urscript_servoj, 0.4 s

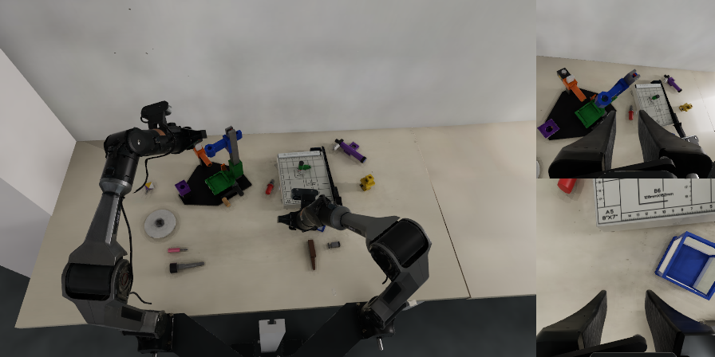R joints 34 97 -47 -5 25 41, 285 -121 35, 27 14 -95, -5 -99 -15, 39. L joints -9 89 -93 -25 57 0, 415 167 334, 59 -43 -68, -17 -89 42, 22. Camera -130 5 992, 53 -3 -85, -6 -100 0
servoj([0.5872, 1.6894, -0.8177, -0.0788, 0.4420, 0.7124]) # right
rq_move(155) # right
servoj([-0.1638, 1.5543, -1.6249, -0.4391, 0.9961, 0.0081]) # left
rq_move(199) # left

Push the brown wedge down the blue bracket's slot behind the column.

servoj([0.5847, 1.6726, -0.7617, -0.1083, 0.5414, 0.6668]) # right
rq_move(156) # right
rq_move(197) # left
